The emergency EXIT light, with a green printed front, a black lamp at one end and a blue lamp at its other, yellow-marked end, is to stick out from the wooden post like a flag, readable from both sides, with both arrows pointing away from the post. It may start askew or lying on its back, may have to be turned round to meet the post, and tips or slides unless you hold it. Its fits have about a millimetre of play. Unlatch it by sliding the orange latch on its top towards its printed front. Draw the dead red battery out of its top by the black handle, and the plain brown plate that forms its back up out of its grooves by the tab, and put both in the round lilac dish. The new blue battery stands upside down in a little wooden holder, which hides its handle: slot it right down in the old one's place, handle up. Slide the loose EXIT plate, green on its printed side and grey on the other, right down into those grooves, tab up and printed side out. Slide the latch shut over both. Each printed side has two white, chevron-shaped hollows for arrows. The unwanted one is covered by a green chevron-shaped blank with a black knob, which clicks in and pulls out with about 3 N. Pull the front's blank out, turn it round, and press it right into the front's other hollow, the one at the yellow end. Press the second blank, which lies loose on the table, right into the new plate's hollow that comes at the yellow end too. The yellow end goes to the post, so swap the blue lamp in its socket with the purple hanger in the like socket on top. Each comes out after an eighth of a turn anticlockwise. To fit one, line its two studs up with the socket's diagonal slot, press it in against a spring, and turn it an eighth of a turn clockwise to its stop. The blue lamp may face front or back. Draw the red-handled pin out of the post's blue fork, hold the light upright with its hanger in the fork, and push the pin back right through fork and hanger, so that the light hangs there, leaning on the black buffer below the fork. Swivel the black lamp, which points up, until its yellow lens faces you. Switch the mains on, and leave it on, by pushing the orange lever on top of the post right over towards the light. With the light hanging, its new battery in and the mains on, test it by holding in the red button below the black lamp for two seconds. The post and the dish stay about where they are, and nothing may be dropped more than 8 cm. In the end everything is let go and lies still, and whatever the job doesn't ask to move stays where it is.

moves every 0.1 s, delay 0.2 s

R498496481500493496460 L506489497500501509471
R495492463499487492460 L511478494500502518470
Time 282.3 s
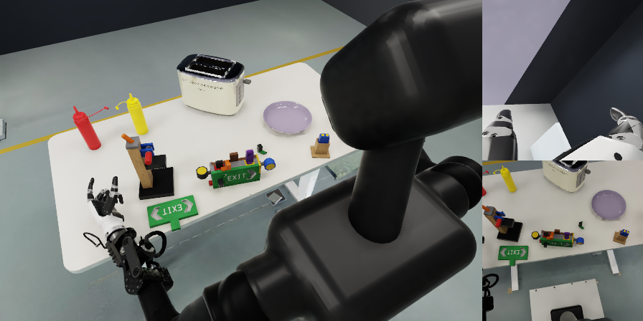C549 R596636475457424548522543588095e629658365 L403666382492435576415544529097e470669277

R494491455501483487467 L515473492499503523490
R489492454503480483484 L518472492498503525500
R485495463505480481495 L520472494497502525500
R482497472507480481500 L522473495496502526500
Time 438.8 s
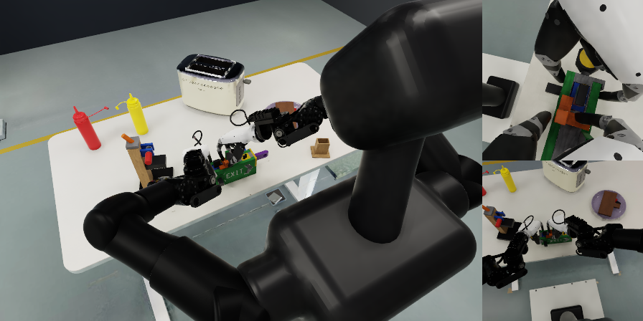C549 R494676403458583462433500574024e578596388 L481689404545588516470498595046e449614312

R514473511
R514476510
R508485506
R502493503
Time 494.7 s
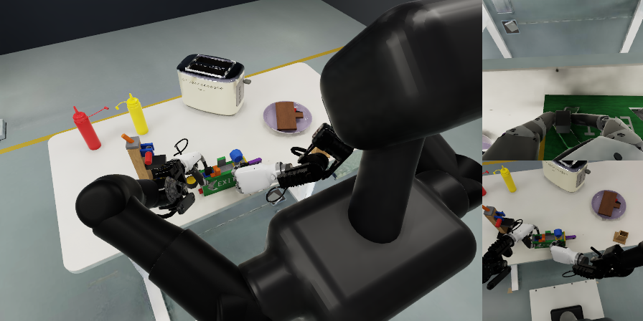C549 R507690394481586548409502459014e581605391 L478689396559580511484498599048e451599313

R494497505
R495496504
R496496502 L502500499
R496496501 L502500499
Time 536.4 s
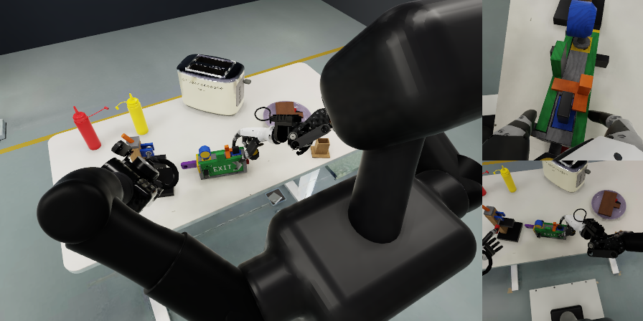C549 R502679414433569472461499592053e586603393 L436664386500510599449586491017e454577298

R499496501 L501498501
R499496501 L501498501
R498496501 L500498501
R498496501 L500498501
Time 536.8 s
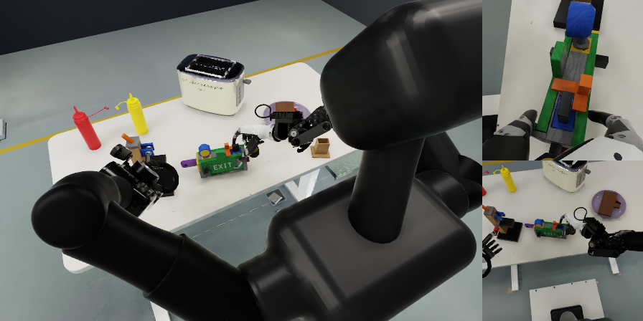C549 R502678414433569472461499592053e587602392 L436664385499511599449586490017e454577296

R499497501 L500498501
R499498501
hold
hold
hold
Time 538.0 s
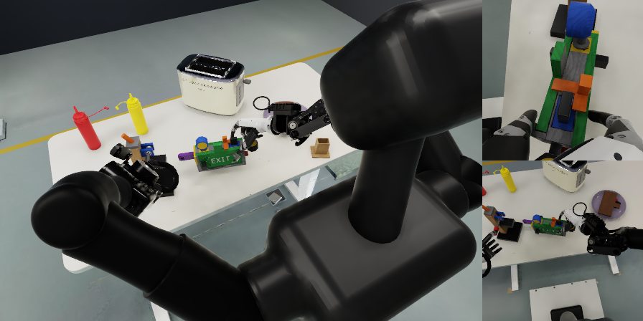C549 R499668415432569475465499594053e587596391 L436664385499510599449586491017e454577296

R484475482498498505490e493482492
R485482480496495507490e496487494
R490492488498497504490
R494499496
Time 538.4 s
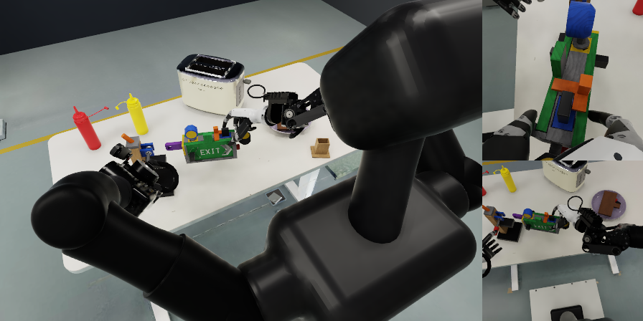C549 R493656408428563472463500593053e585590388 L436664385499510599449586491017e454577296

R494501498500499500490
R493500499
R495501499
R498501499
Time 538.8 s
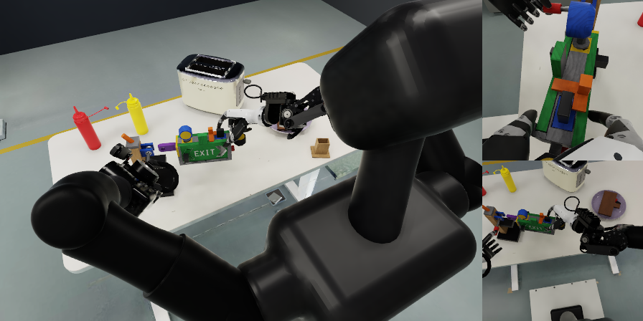C549 R490656407427562471462499593053e583589388 L436664385499510599449586491017e454577296

hold
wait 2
R497502500499500500490
R494501499
R491501498
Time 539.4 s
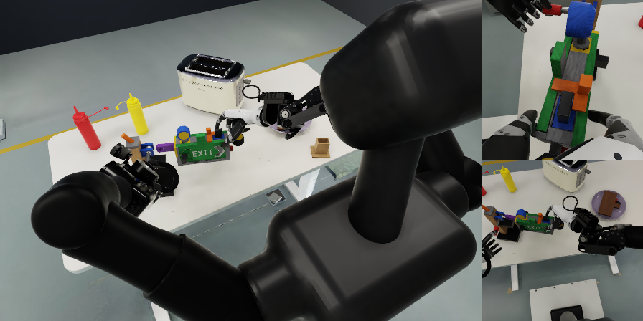C549 R489656407427562470462500593053e582589387 L436664385499510599449586491017e454577296

R489500498
R493501498
R494500498
R493501499e491496495
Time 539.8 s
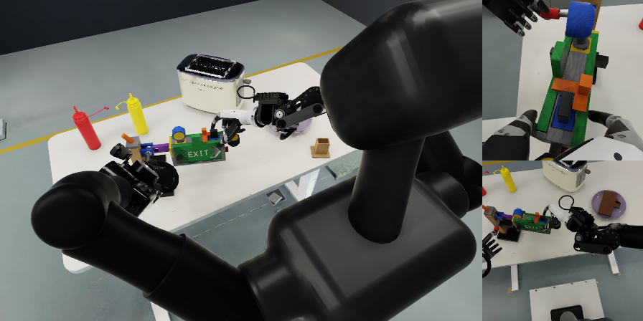C549 R485656406427561470462500592053e579590387 L436664385499510599449586491017e454577296

R492500499e490496494
R493499499
R493499499
R493501499
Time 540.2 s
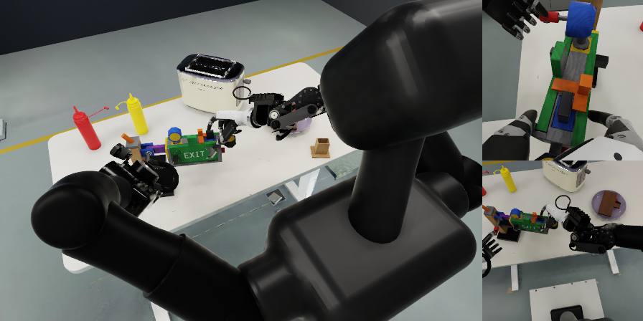C549 R483656406427561470462501593053e576590385 L436664385499510599449586491017e454577296

R495500500
hold
hold
hold
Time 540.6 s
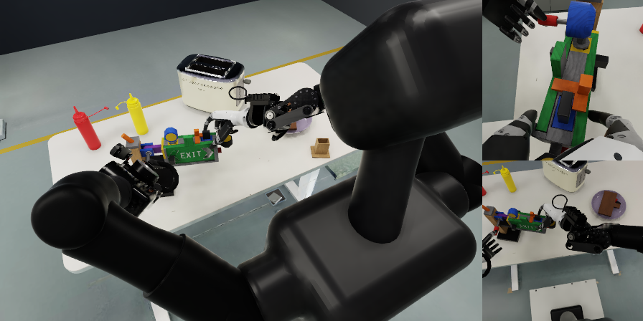C549 R481656406427561470462500592053e574590385 L436664385499510599449586491017e454577296

hold
L500500503
L499500507
L499501508
L499501509
L499501509
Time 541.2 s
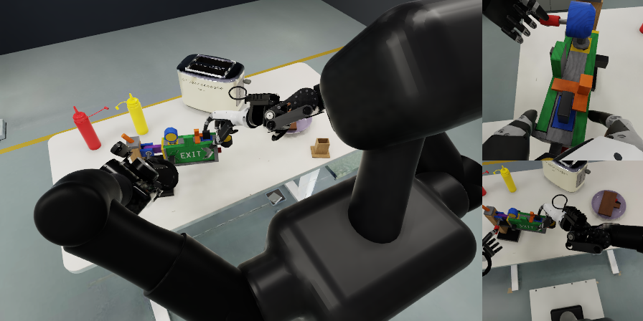C549 R481656406427561470462500592053e574590385 L436663387500510599449586491017e454577297

L499501509
L499501509
L499501508
L499501506
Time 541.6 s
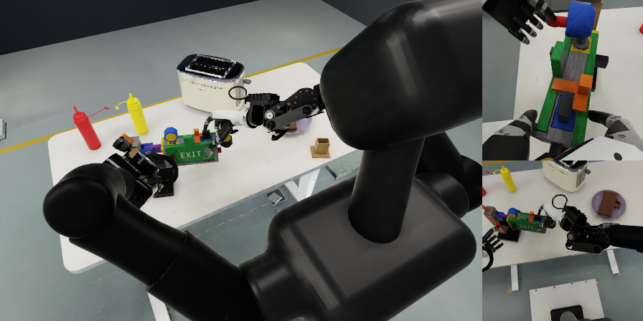C549 R481656406427561470462500592053e574590385 L435663390500510599449586491017e455578300

L499501506
L499501507
L499501507
L500501504
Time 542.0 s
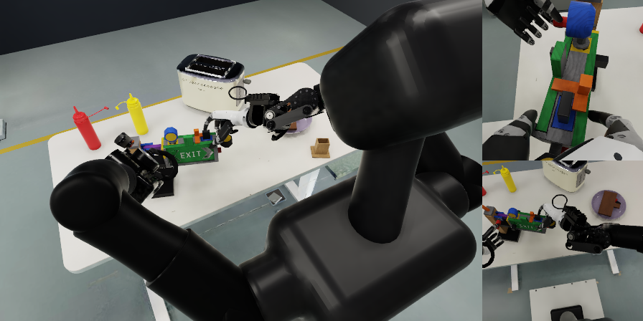C549 R481656406427561470462500592053e574590385 L435663393500510599449586491017e455579302

hold
hold
hold
L500501500500500500526
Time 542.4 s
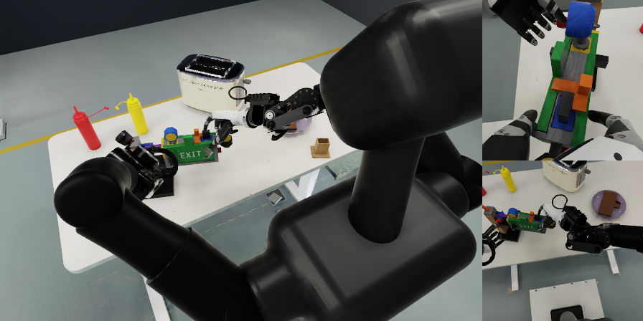C549 R481656406427561470462500592053e574590385 L435663394500510599449586491017e456579303

L500501500500500500526
L500501500500500500513
hold
hold
hold
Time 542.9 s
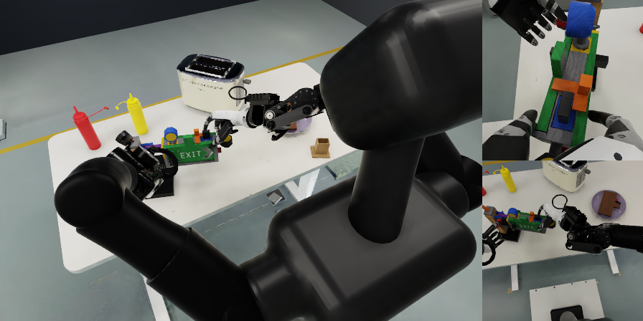C549 R481656406427561470462500592053e574590385 L435663395500510599449586491030e455579303

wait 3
R500502499 L500500494
R500503499499500501490 L500499489
R500503499 L499497489
L499497494
R501501499500501501490 L499498495
L499498494
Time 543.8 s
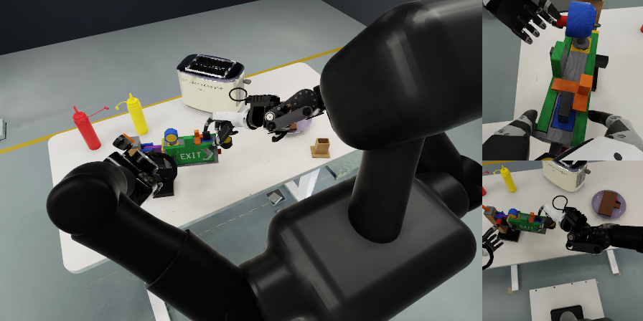C549 R481657405427561469462501592053e574591385 L435664391499510599450586491030e455578301

R500501499 L500497493
R500502499 L500497493
R500502499500501501490 L499497494
L499498496
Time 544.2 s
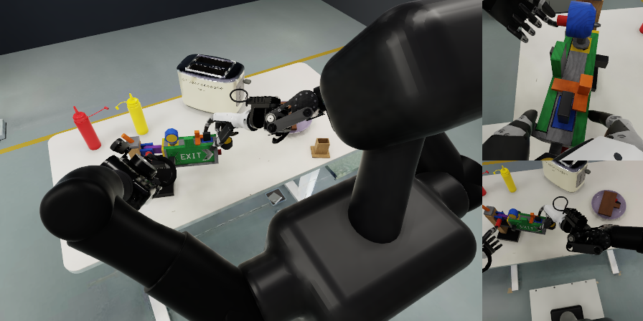C549 R481657405426560470463500593053e574591385 L435663388500510599450586491031e454578299

hold
hold
hold
hold
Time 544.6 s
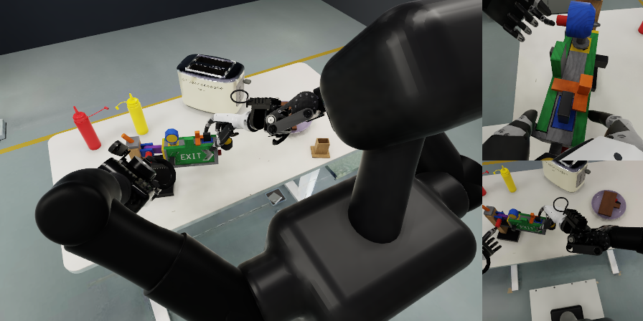C549 R481658405425560471463500593053e574591385 L435663387500510599450586491031e454577297

hold
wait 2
R500500500500500500531 L492486496503504504466
R500500500500500500531 L485472492507508507466
R500500500500500500520 L475460498510513511494
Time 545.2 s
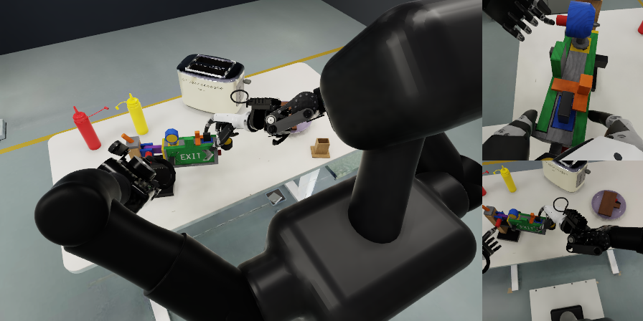C549 R481658405425560471464500593053e574591385 L434662387501509600448585492021e454577296

R501501499500500500506 L469456506511517515500
R511492501 L464465520509518518500
R521484502 L465478531506518520500
R520488507499495502500 L473498533499517519500e495520533
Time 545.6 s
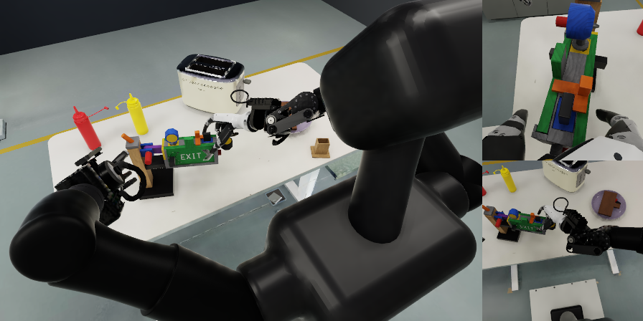C549 R481657405425559471463500593071e575591386 L425645389523498597434573517000e452576288

R516497508497489505500 L480511532495515519500e497524537
R519507512494483507500 L490519520493511515500
R521510516493479510500 L497521509492508511500
R523512519493479510500 L500512502495504505500
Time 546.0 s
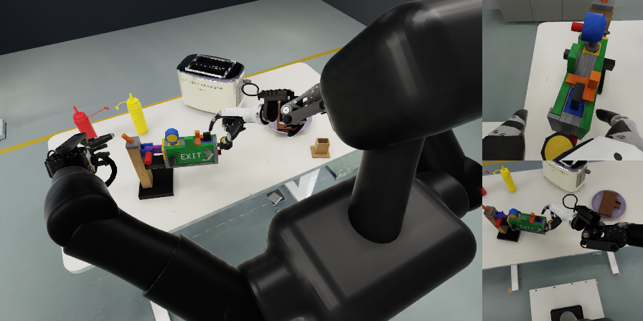C549 R488654405427554458450500587071e585591389 L416644401545509589422553534000e451582299

R522513518493479510500 L500505501
R517511516495484508500 L500502500
R513511513496488505500 L501502500
R506506506498494502500 L501502500
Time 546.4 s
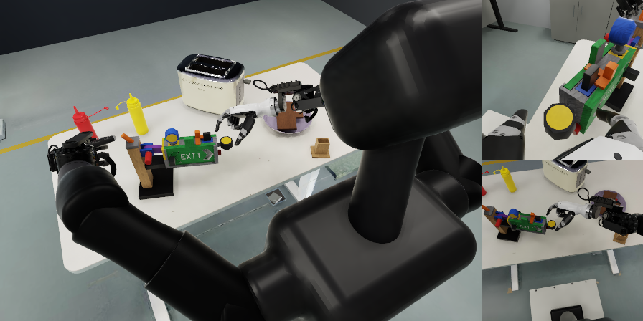C549 R495657411439538430424497565071e591602393 L415648402548517586420549535000e452585303

R502505504
hold
hold
hold
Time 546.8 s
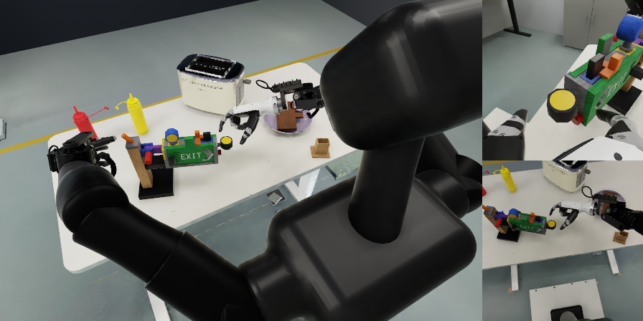C549 R497659414444534425419496559071e590609394 L415648402548517586420549535000e452585304

hold
Re509512502
Re516525503
R501498501e517532501
R502500502e514536499
R505506505e511540496
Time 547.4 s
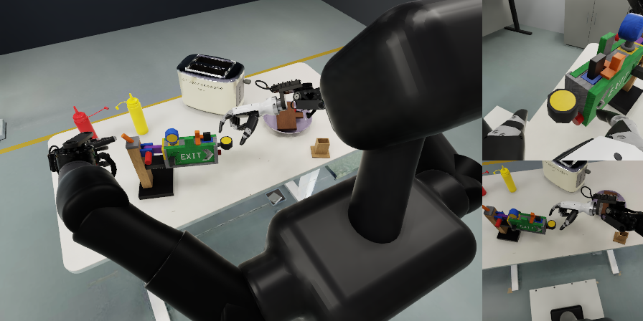C549 R497658413444535425419496558071e593614394 L415648402548517586420549535000e452585304

R508514507499503497500e508537495
R510517509499503495500
R510516509500503495500
R507510507501502497500
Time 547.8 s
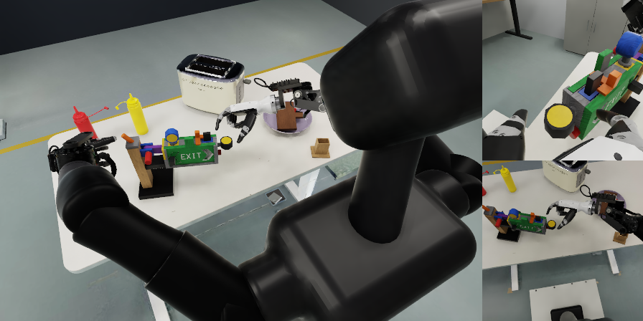C549 R495656412444532424418494557071e595623394 L415648402548517586420549535000e452585304

R505506504
R502500503
R500497503
R500498502
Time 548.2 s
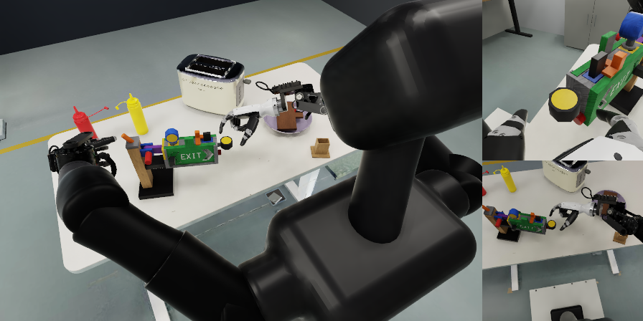C549 R497660413444534424419497559071e596625393 L415648402548517586420549535000e452585304

hold
R495502496500500501484 L507500501
R490505491500499501484 L515500502
R490506489500499500494 L517498503
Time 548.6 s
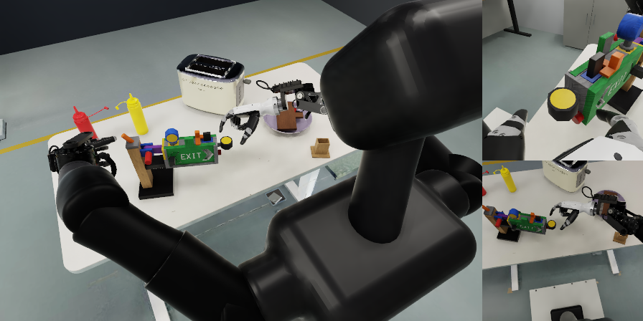C549 R497660413443534425420496559070e596626393 L416649402548518586420550535000e452584303

R492505491 L515497503
R496502495 L515498503
R499500498 L516498503
R499500498 L515498503
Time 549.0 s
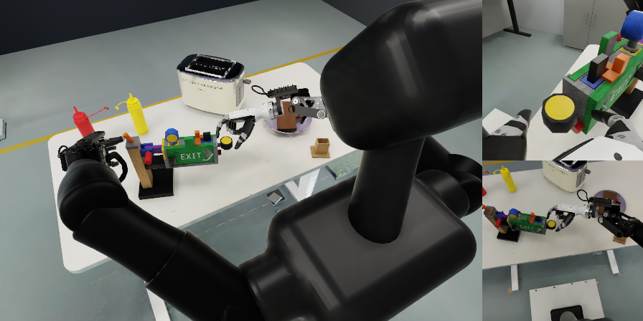C549 R494662410444534425419496559062e595628393 L422649403548518586420550534000e453582303

R499500498 L514498503
R499500498 L510499502
R499500498 L506499501
R499499498 L505499502
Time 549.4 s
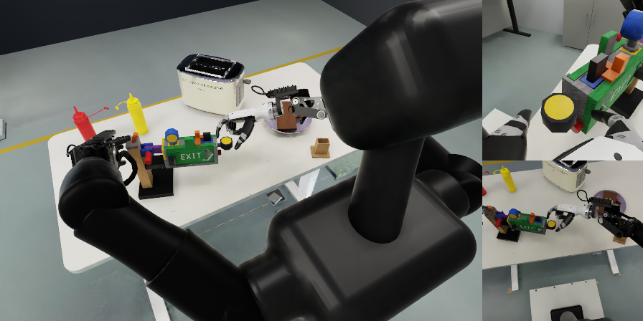C549 R494662410444534425419496559062e595628393 L425649403547518586420549534000e454580303

R499499498 L505499502
L505499501
L505499501
L505499501
L505500501
L504500501
L503500501
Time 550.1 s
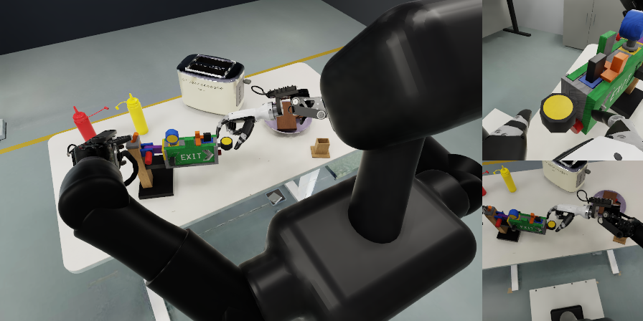C549 R494662410444534425419496559062e595628393 L426649403547518586420549534000e454580303

L503500501
L503500501
L503500501
L503500501
L503500501
L503500501
L503500501
L503500501
L503500501
R500500499500500501460 L494500498
R500500499500500501460 L485500495501501500500
R500500502500500500467 L489504480503504503500
R500499503500500500471 L494506466506506506500
